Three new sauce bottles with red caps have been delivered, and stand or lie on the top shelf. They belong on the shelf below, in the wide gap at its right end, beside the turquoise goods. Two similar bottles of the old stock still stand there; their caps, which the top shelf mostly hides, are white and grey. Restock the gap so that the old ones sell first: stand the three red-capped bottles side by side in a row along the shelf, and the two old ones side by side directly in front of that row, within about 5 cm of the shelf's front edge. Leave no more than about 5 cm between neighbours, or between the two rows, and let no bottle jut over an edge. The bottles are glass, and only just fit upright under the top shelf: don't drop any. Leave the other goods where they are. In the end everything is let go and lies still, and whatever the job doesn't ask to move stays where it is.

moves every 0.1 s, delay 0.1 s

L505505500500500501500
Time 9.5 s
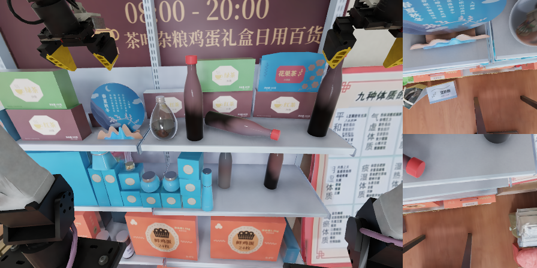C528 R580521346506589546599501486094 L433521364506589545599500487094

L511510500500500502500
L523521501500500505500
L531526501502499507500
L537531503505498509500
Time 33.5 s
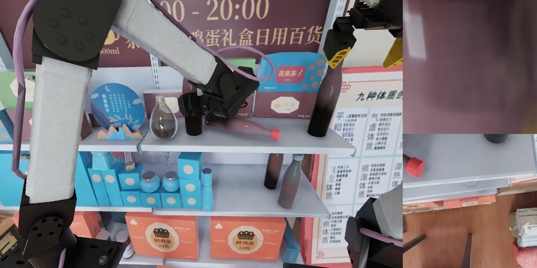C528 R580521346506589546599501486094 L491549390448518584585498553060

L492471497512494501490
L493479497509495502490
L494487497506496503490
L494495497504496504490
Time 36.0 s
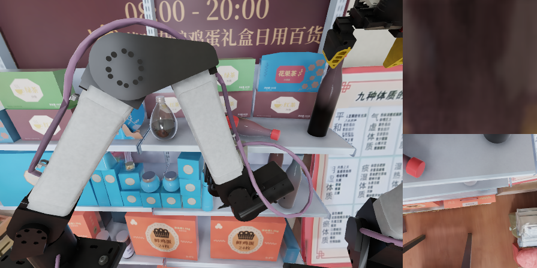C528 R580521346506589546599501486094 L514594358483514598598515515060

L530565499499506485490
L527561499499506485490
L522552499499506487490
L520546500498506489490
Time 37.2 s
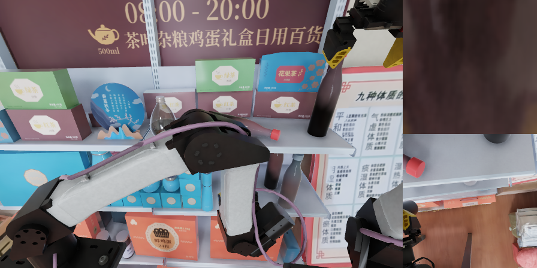C528 R580521346506589546599501486094 L524617358487509599599494514060

L506519498494507500490
L506516498494507500490
L508512500494507500490
L508508500495506499490
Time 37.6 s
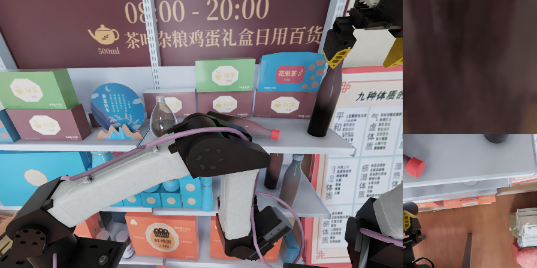C528 R580521346506589546599501486094 L524620358489511599599495512060

L506506500496504499490
L503505500497503500490
L500503500
hold
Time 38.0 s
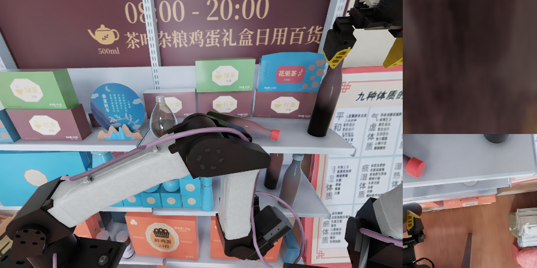C528 R580521346506589546599501486094 L526622358493514599600494508060

L498500500
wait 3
L500500508501497499490
L500502516500495497490
L503502527501493494490
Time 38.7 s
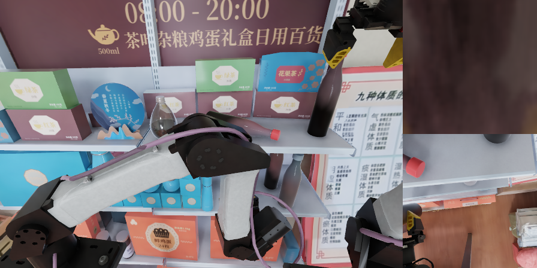C528 R580521346506589546599501486094 L526622358493515599600495508060

L503502537501490492490
L501507534501491492490
L500511527501492494490
L501518510499497498490
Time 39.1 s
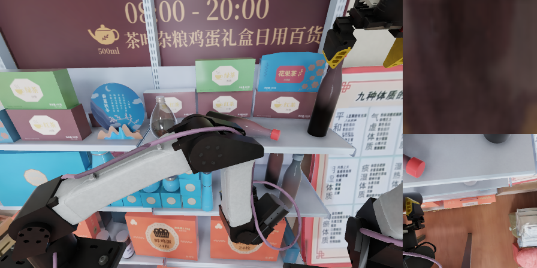C528 R580521346506589546599501486094 L525623369483514598597487518060

L503523499
L503521495497502502490
L505517495496503503490
L505508500495502504490
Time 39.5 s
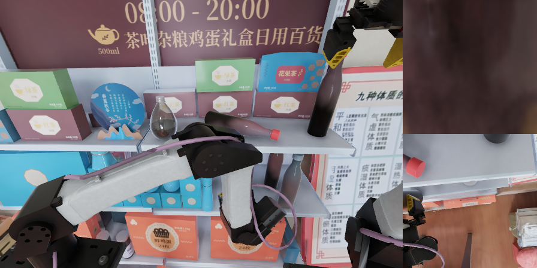C528 R580521346506589546599501486094 L524630369483516597598490519060

L504504503494502506490
L503503505493502507490
L502503506492502508490
L503502506491502508490
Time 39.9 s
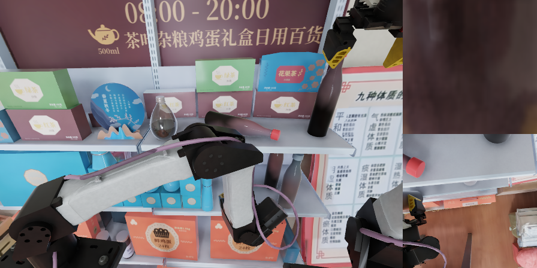C528 R580521346506589546599501486094 L525630369482517597598494519060

L502501508491502508490
L501497510492501508490
L500493512492500507490
L500489514494499506490
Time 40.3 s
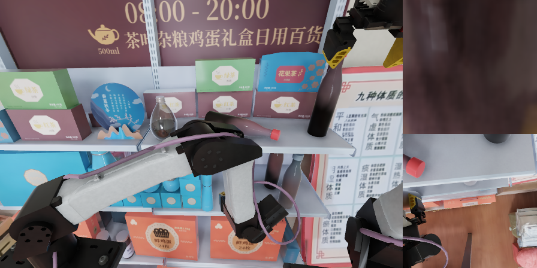C528 R580521346506589546599501486094 L524630371481521596598501519060

L501485515495498505490
L501484518498496503490
L502484522499494503490
L503484530500492502490
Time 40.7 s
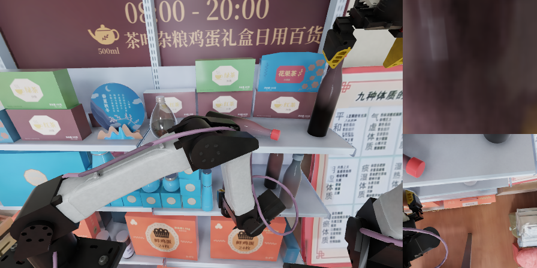C528 R580521346506589546599501486094 L522630374477524594597508522060

L503485537501490501490
L500487542501489500490
L495494541501489501490
L489496540501489503490
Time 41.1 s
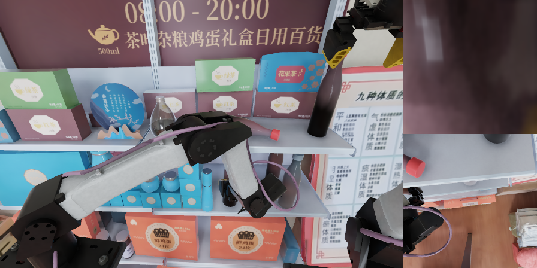C528 R580521346506589546599501486094 L524627386469525592595505531060

L489496540501489503490
L490496536501490502490
L491496533501491502490
L493495525502493501490
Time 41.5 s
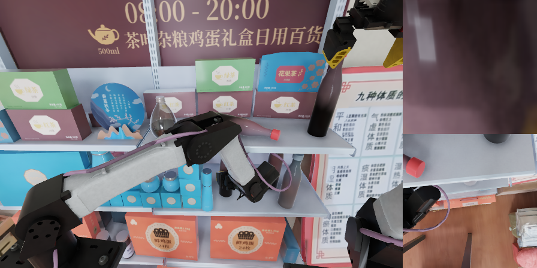C528 R580521346506589546599501486094 L521628399460525588592505540060

L495495519502494500490
L498495511502496500490
L501494506503498500490
L500502502500499501490
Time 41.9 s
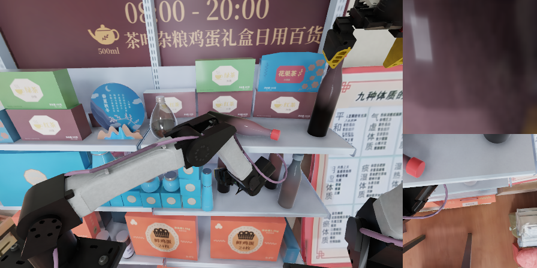C528 R580521346506589546599501486094 L520629402457525587590505543060

L499511499498501502490
L498516498496501502490
L497517497496501502490
L498515497496501502490
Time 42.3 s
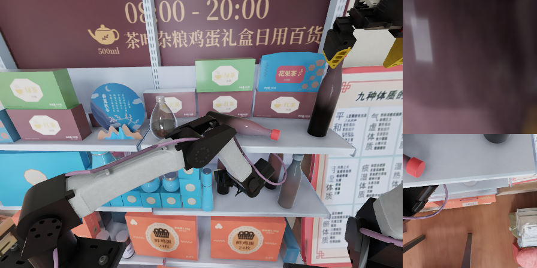C528 R580521346506589546599501486094 L519630402457526587590505543060

L498514497496501502490
L498514498496501502490
L497514498496501502490
L497514498496501502490
L498514497496501502490
L498514497496501502490
L497514497495501502490
L498507499498501501490
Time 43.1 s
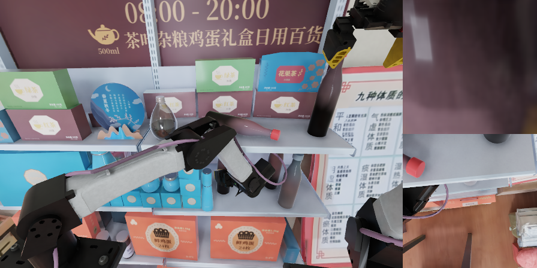C528 R580521346506589546599501486094 L520630402457525587590505543060

L499500500500500500490
hold
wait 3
L500498498501500500527
L501496496501500501527
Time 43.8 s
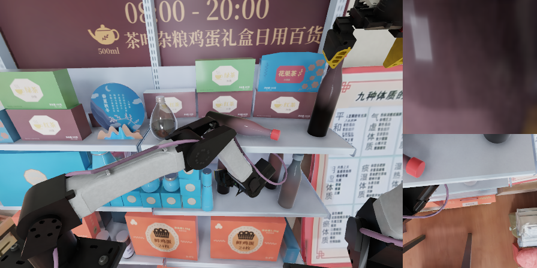C528 R580521346506589546599501486094 L520630402457525587590505543062

L503496493501500501524
L503496491
L506496485
L509495480
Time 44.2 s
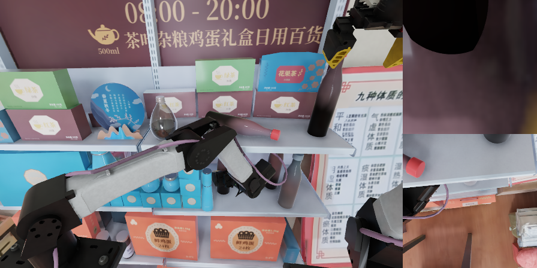C528 R580521346506589546599501486094 L520631401457525587590505543086

L512495475
L512496471
L513495460499502507492
L514493450497505512492
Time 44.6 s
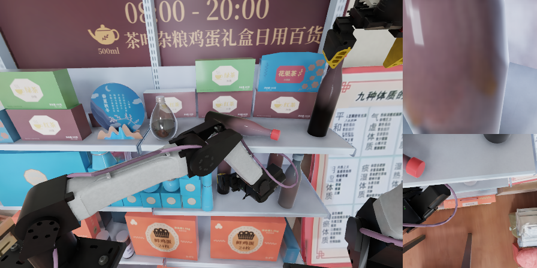C528 R580521346506589546599501486094 L527629394459526587591502542083

L509483441494509523495
L505473439493512530500
L497461445491514536500
L494446455490514537500
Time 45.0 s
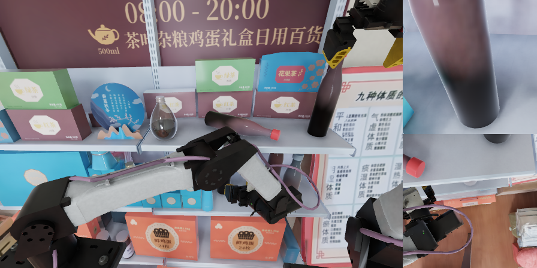C528 R580521346506589546599501486094 L529630373465525590592528528079

L498429468489514535500
L501423477488513533500
L499426481485513533500
L496433483482513534500
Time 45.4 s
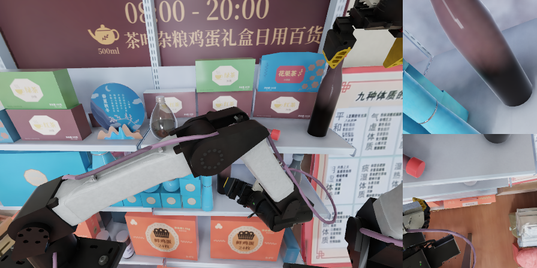C528 R580521346506589546599501486094 L529611364469526592581557511079

L492440483480513534500
L492443484478514533500
L491447490477514531500
L491450495476514529500
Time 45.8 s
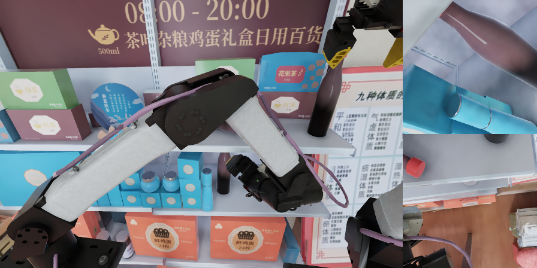C528 R580521346506589546599501486094 L527595361472535590562578489079

L491455502475514526500
L490460507474515524500
L487464513473516523500
L487466515473517521500
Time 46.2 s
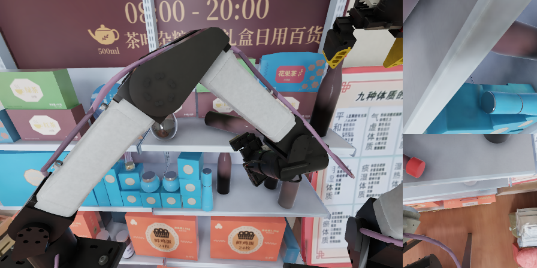C528 R580521346506589546599501486094 L526583363475549583543583464079

L489467514473519519500
L491467513473521518500
L494464514474524515500
L495460515475526513500
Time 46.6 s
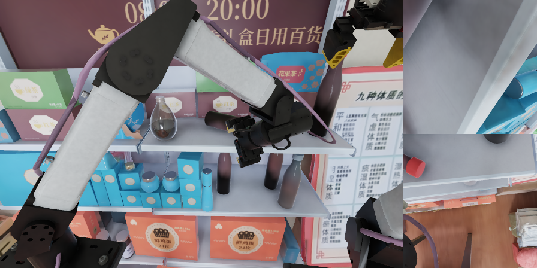C528 R580521346506589546599501486094 L522577370476565572520576438079

L495458515477528512500
L497456514479529511500
L498457513481531511500
L497457511482532511500
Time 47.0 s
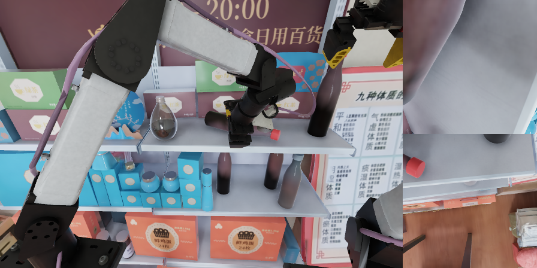C528 R580521346506589546599501486094 L521568377484577562496562421079

L496457511484533510500
L495457510485534509500
L494463507488531508500
L495468504489529507500
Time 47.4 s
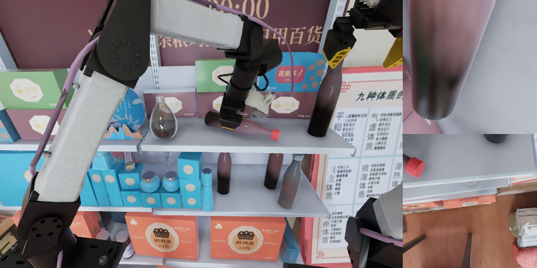C528 R580521346506589546599501486094 L520557385493584554469550419079

L496476500491524506500
L498481498493520504500
L499490495495513503500
L499496494495508502500
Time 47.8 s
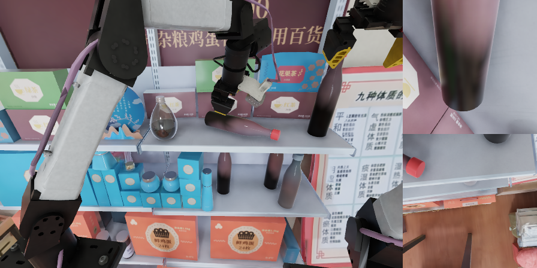C528 R580521346506589546599501486094 L519552387499586550452543424079

L500496494496505500500
L501495496497503499500
L501496497498503499500
L500496497498502499500
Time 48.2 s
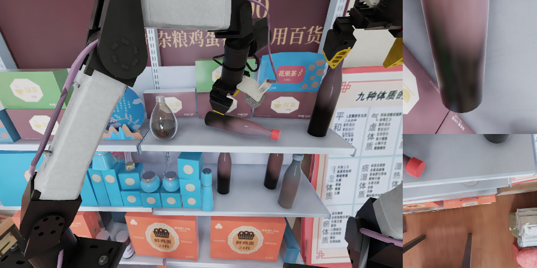C528 R580521346506589546599501486094 L519551386499587549449542425079

L500496498
L500496498
L500497499
hold
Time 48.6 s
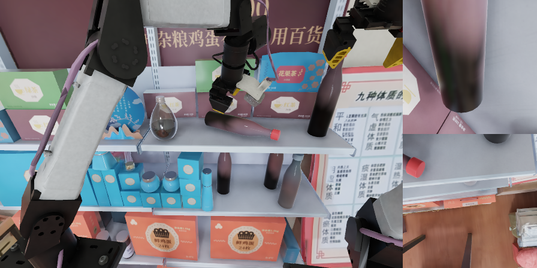C528 R580521346506589546599501486094 L519551385500588548448541425079

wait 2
L503504505
L507509510500501499500
L514523520
L520536528
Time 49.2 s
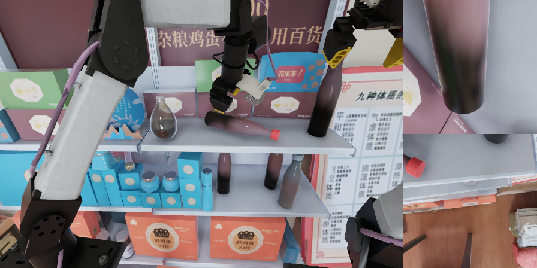C528 R580521346506589546599501486094 L520552387501588547448541425079

L523547530
L523551528
L518544521
L516536518502501498500
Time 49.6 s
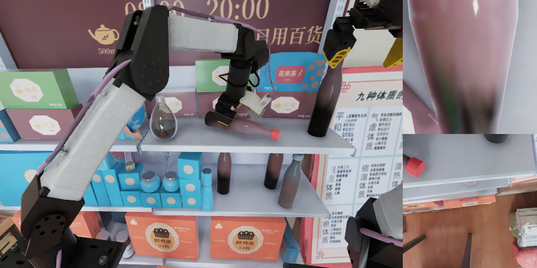C528 R580521346506589546599501486094 L525568395499589545447538424079

L512526514502501498500
L508526510
L505522506
L503517503
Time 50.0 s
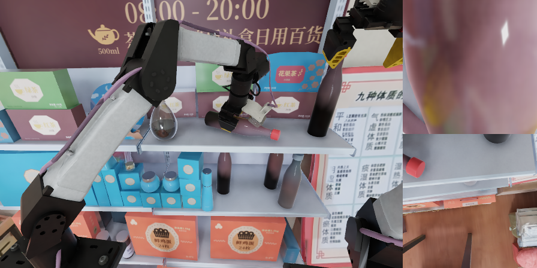C528 R580521346506589546599501486094 L527573398501588547447540425079

L502513502
L502512501
L501513500
L500513500
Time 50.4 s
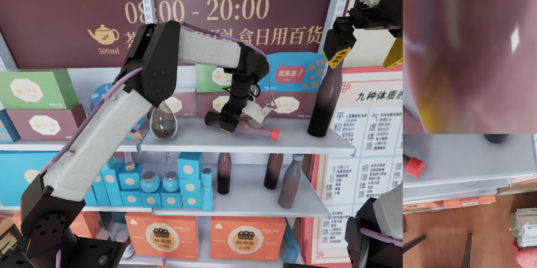C528 R580521346506589546599501486094 L528573398502588547447541426079

L500512500
L500509500499500501460
L501503500499500501460
L500499500500500500460
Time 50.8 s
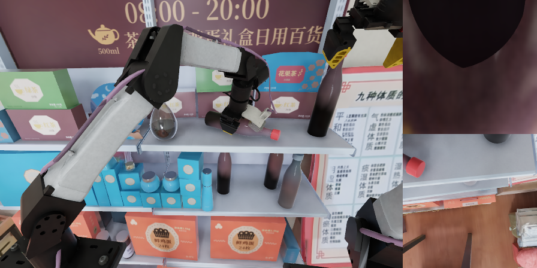C528 R580521346506589546599501486094 L527577398500589546447539425060

L500499500500500500460
L500499500500500500460
hold
L504481507505499496490
L508463515511498493490
L508463514511498493490
L509464514510498493490
L509464514510498493490
L509464513510498493490
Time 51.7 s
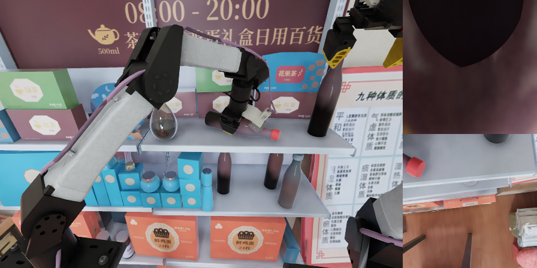C528 R580521346506589546599501486094 L528577399500589546447539425060

L507464513510498493490
L507464512510498493490
L507465512510498493490
L507467511509499493490
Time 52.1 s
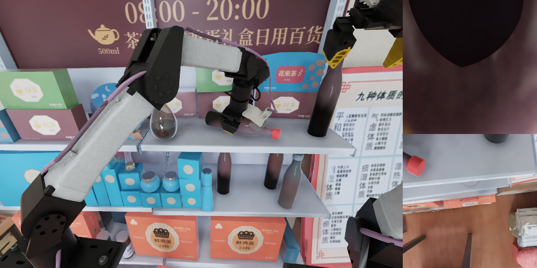C528 R580521346506589546599501486094 L528576399501588547447541425060

L505470510509499494490
L503473508507499495490
L501476505506499496490
L501479503504499497490
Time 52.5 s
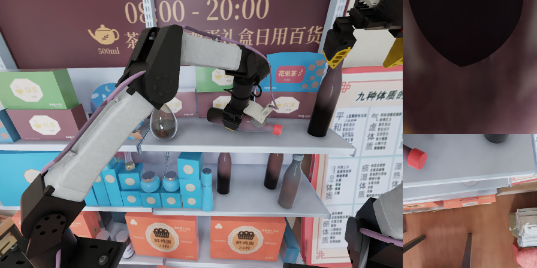C528 R580521346506589546599501486094 L529572401503586551449546427060

L501486502503499498490
L500495501
L500503499
L500507498
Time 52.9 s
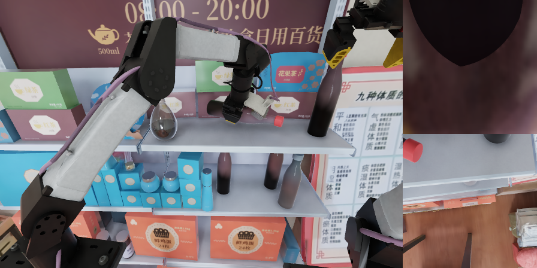C528 R580521346506589546599501486094 L530567402505583555451550429060

L500507498
L499505494499499501490
L497503490500496501490
L493504480502492501490
L490503471503489501490
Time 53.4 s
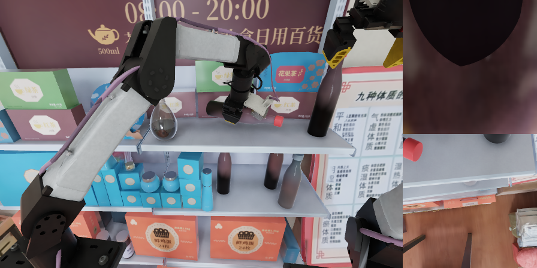C528 R580521346506589546599501486094 L528568401503583555454550427060

L489500460507485499490
L489496455511483497490
L486495452515480495490
L483496453518479494490
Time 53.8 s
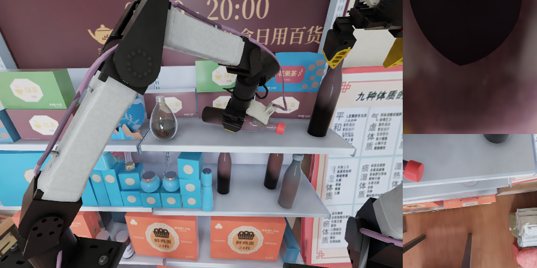C528 R580521346506589546599501486094 L525568385496580560463555425060

L482497455521478494490
L480499457524478494490
L483502460525478493490
L486505463526479492490
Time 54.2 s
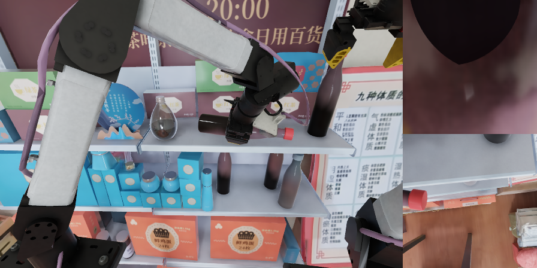C528 R580521346506589546599501486094 L523567368491569572480570431060

L490510470525480489490
L492515475525480486490
L494525484524480483490
L496535490524479481490
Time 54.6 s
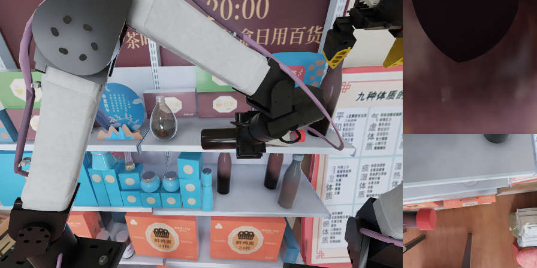C528 R580521346506589546599501486094 L527567357492557582508582444060

L499550495523480479490
L500560497522481478490
L500563498521482477490
L501559500522483474490
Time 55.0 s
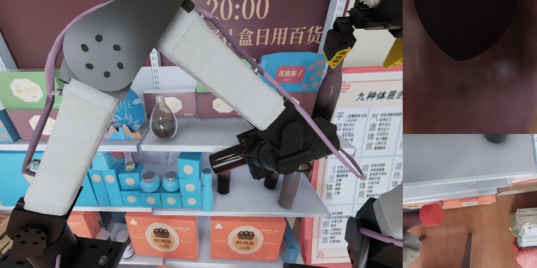C528 R580521346506589546599501486094 L532581354492547588543581460060

L502555502522483471490
L501553502522484470490
L501553503521484469490
L502553503520485468490
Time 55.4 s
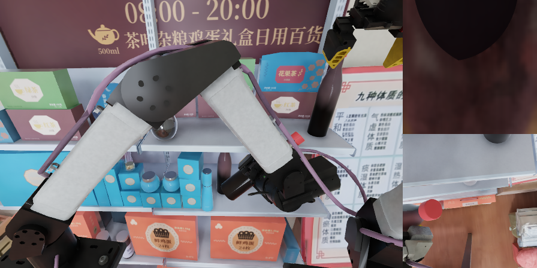C528 R580521346506589546599501486094 L537597354494539592574563478060

L504551503519485465490
L504549503519486464490
L501546503518486466490
L498544502517487469490
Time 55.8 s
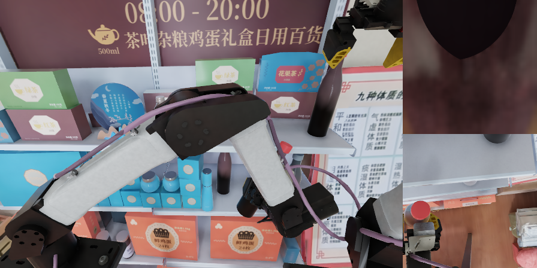C528 R580521346506589546599501486094 L544612356497531595596528494060

L493539501515488475490
L490535500514490480490
L486529499512491487490
L484525498511492492490
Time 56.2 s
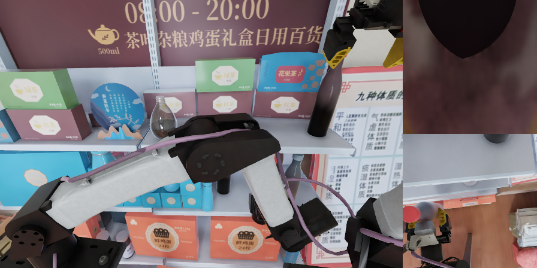C528 R580521346506589546599501486094 L549621357499526597600497502060

L481520498509493498490
L478517497508494503490
L476517497508494507490
L475518497507495510490
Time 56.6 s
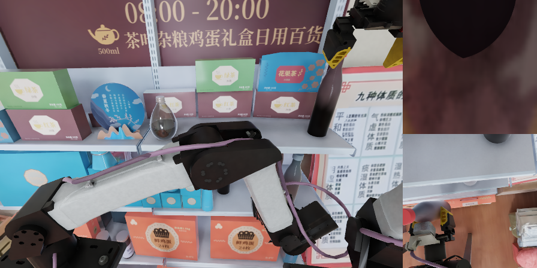C528 R580521346506589546599501486094 L551621357500524597599486504060

L475518497507495511490
L475519497506495511490
L477519497505496511490
L481514498504497510490
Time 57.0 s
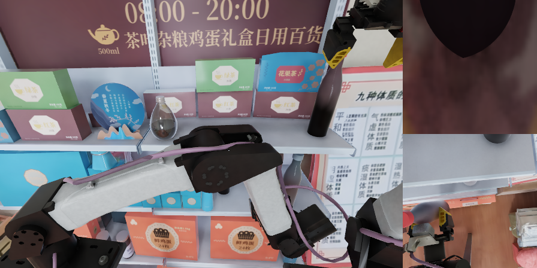C528 R580521346506589546599501486094 L548624356497521598599490505060

L487505499503497507490
L493498500503498504490
L496496500502499502490
L499497500
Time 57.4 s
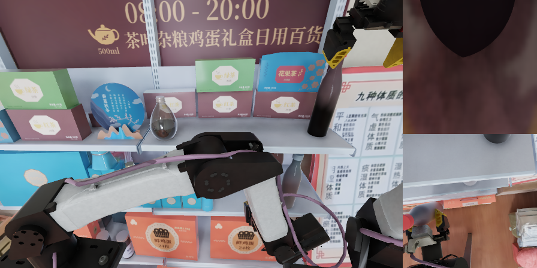C528 R580521346506589546599501486094 L544626356494518598600495507060

hold
hold
hold
hold
